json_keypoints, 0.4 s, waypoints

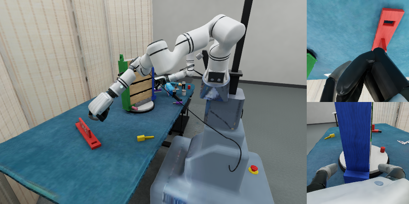R 433 -171 99, 14 96 -25, 99 -16 -5, 79, tips -5 77 140, -13 144 153, -15 87 76, -34 79 72, -51 80 66. L 488 377 112, 41 -33 -85, 46 88 -12, 23, tips 1 93 121, 21 118 149, 21 87 84, 37 78 73, 54 80 67. Camera 1 906 486, 34 -85 -40, -93 -37 -1
{"right": {"points": [415.9, -285.8, 130.0, 384.0, -163.2, 101.9, 481.3, -178.7, 97.0], "thumb": [-4.7, 77.2, 139.6], "index": [-13.0, 143.7, 152.8], "middle": [-15.4, 86.8, 76.4], "ring": [-34.2, 78.7, 72.5], "little": [-51.4, 80.2, 66.2]}, "left": {"points": [438.5, 416.6, 214.4, 497.4, 395.7, 109.7, 477.7, 358.2, 114.9], "thumb": [1.4, 93.5, 120.7], "index": [20.9, 117.8, 148.6], "middle": [21.2, 86.7, 83.7], "ring": [37.0, 77.6, 72.6], "little": [54.4, 80.3, 67.3]}}

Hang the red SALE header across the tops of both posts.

{"right": {"points": [415.9, -285.9, 130.1, 380.7, -162.9, 102.0, 484.6, -179.3, 96.9], "thumb": [-4.7, 78.0, 139.1]}, "left": {"points": [452.5, 444.4, 205.7, 516.4, 432.4, 101.9, 493.0, 389.0, 104.2], "thumb": [1.3, 93.7, 120.3], "index": [20.9, 117.3, 148.4], "ring": [37.0, 77.7, 72.5]}}
